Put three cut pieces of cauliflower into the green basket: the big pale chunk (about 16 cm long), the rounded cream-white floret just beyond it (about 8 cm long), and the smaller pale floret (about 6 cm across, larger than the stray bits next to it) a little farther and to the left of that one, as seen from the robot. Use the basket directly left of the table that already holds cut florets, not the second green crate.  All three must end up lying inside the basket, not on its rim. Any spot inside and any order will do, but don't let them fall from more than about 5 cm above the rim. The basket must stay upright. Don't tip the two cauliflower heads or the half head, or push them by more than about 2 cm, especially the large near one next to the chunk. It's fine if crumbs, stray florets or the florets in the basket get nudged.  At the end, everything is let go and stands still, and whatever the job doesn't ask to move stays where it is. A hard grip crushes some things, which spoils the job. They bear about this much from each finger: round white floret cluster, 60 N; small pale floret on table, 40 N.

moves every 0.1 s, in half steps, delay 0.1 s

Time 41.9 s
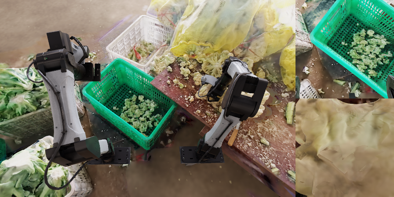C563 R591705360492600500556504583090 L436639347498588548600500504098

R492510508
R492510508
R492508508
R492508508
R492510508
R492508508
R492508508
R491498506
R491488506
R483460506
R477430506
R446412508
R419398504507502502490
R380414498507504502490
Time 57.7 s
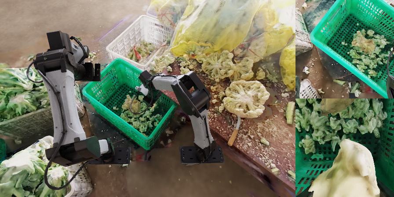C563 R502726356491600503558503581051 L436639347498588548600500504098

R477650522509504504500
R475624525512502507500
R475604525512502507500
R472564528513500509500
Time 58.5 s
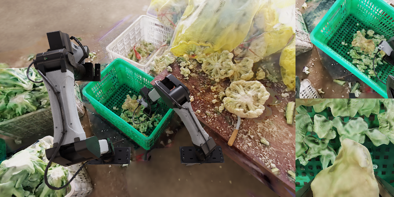C563 R502760355494600503560502580067 L436639347498588548600500504098

R479492516508498506500
R484496510505498505500
R485496508505498505500
R487496507
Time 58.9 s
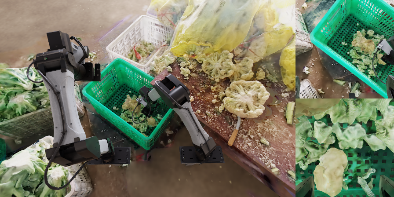C563 R501760357492600505560501580074 L436639347498588548600500504098

R489496507
R495496503
R497498503
hold
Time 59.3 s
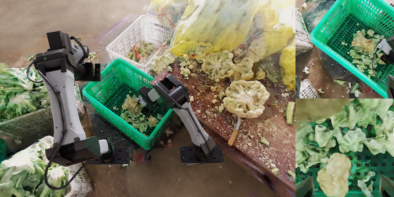C563 R500760357491599506560500580074 L436639347498588548600500504098

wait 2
R500488500
R500478500
R500446500
R500416500502500501500
R499370502
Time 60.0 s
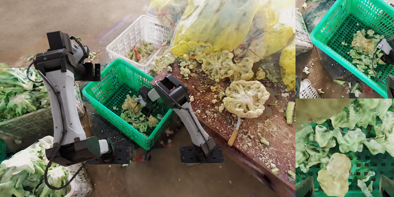C563 R499758358491599506560500580074 L436639347498588548600500504098

R498342500505500505500
R505330497
R515330486499500502500
R531336486496500499500
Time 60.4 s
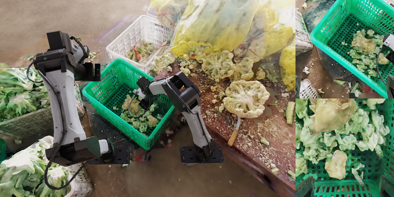C563 R497734361486598512560499580074 L436639347498588548600500504098

R542336495496500499500
R566342514499506502500
R589350527501512504500
R619378538506526507500
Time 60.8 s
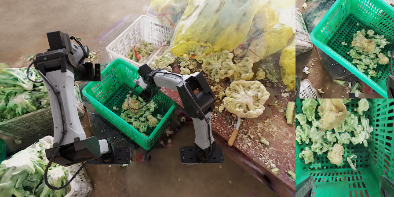C563 R501709363485598515561498579074 L436639347498588548600500504098

R631400545511536510500
R640432553514542513500
R645456558516546514500
R644476564517546516500
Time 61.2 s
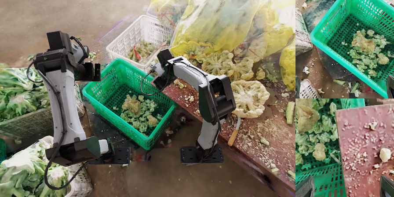C563 R522694373484596525576495564074 L436639347498588548600500504098

R639480574521548519500
R629474578526546522500
R626470579530546521500
R604472575528538520500
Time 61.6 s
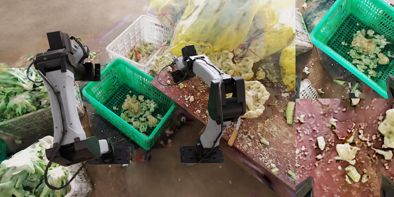C563 R546694383488593536591496541074 L436639347498588548600500504098

R584478569525530516500
R547492554518518512500
R522506544513508509500
R506504531508502508500
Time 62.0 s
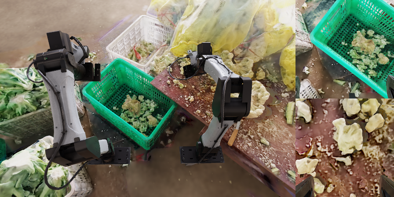C563 R560693392490588546597498526074 L436639347498588548600500504098

R502496524508502506500
R501488518508502506500
R503486518508502506500
R502488516507502504500
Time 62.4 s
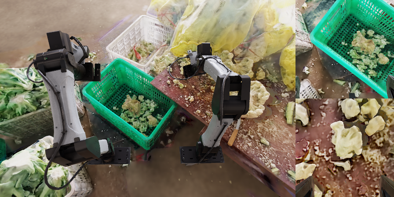C563 R560695393489588546597499526074 L436639347498588548600500504098

R502488514507502504500
R503492514505502505500
R504494507
R503496505
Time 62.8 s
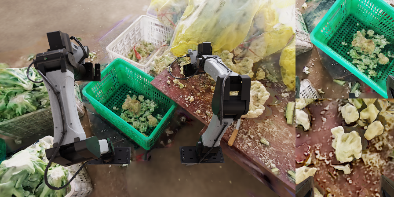C563 R560693395488586549597500525074 L436639347498588548600500504098

hold
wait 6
R499508504
R498514509
R495532522
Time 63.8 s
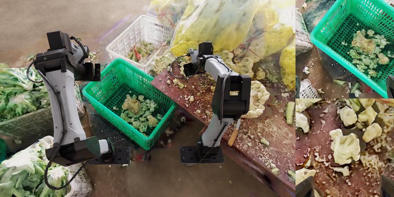C563 R560693396487586549597500525074 L436639347498588548600500504098

R494546533500498498500
R490560542
R489566546
R488556542
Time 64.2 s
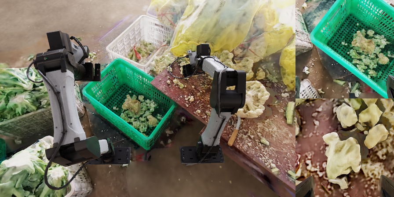C563 R560702400487587547597501525074 L436639347498588548600500504098

R487542538506500499500
R488524532508500498500
R490514527508500498500
R492506518505500497495
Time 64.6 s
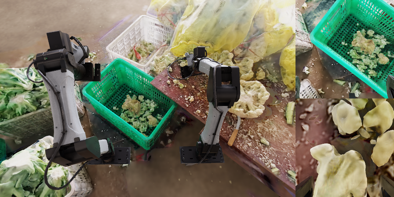C563 R559710404487587547597501525074 L436639347498588548600500504098

R494502510503500497495
R495500505501500498493
R495500503501500498493
R494500501501500496493
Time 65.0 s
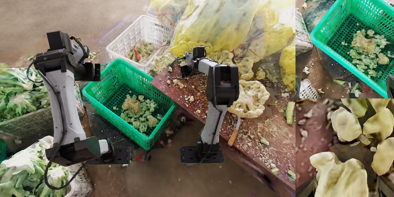C563 R559711406487586548597501525066 L436639347498588548600500504098

R496502499501500496493
R496502499499500496493
R500502500500500498493
R502502500500500498493
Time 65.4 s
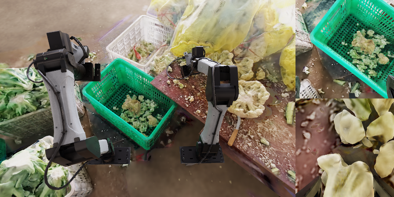C563 R558711406487586549597500525056 L436639347498588548600500504098

R502502500500500500493
R502502500500500500493
R501502498500500500495
R501502498500500500495
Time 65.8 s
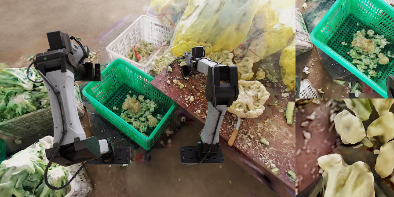C563 R558711406487586549597500525053 L436639347498588548600500504098

R501502498500500500506
hold
hold
hold
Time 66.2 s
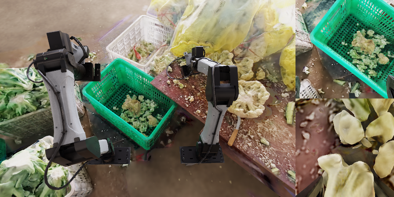C563 R558711407488586549597499525053 L436639347498588548600500504098

hold
R501502498
R501502498
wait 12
R499492494
R500482492
R497456480
R492430467
R470410446496494499500
R448392441497486497500
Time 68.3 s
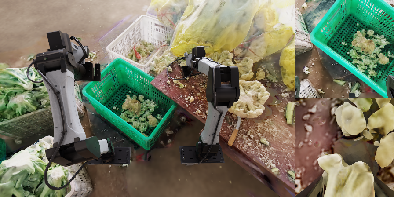C563 R558709403488588547597500525053 L436639347498588548600500504098

R409412426494472491500
R385444412487462489500
R372476403480454485500
R372492396477452483500
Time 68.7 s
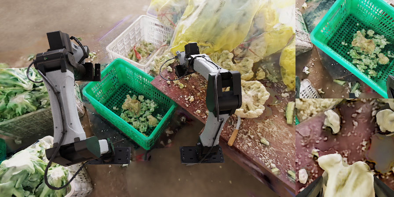C563 R542697393483590541592499539053 L436639347498588548600500504098

R377496399477452483500
R378492403481452482500
R381504413483452484500
R380518419483452484500
